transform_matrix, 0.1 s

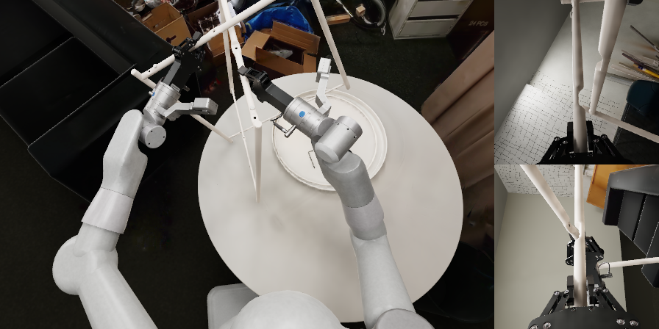R 593 2 535, 75 66 -3, 5 -11 -99, 16. L 715 100 527, 71 -60 37, 6 -47 -88, 16. Camera 128 49 1113, 39 -4 -92, -11 -99 0
right matrix: 0.657 0.053 0.752 0.593 -0.744 -0.112 0.658 0.002 0.120 -0.992 -0.034 0.535; gripper: 0.016
left matrix: -0.699 0.061 0.712 0.715 -0.651 -0.466 -0.599 0.100 0.295 -0.883 0.365 0.527; gripper: 0.016

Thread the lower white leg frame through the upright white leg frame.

right matrix: 0.667 0.046 0.744 0.607 -0.738 -0.099 0.668 0.009 0.104 -0.994 -0.032 0.532; gripper: 0.000
left matrix: -0.698 0.063 0.713 0.717 -0.657 -0.451 -0.603 0.090 0.284 -0.890 0.357 0.527; gripper: 0.000
